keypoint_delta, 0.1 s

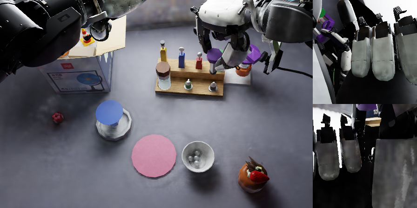R 72 536 388, -58 76 -29, 50 5 -86, 26, tips 40 97 68, 43 45 73, 22 73 5, 37 71 -9, 48 71 -25. L -109 447 421, 23 97 2, 71 -18 68, 24, tips 45 -96 69, 44 -46 72, 22 -72 11, 34 -72 -3, 47 -70 -18. Camera 712, -7 88 47, 100 8 0

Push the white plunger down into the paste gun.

R538489511500500514483501527t500500500i500500500l500500500 L500500500504499504496501496i500499500r500500500
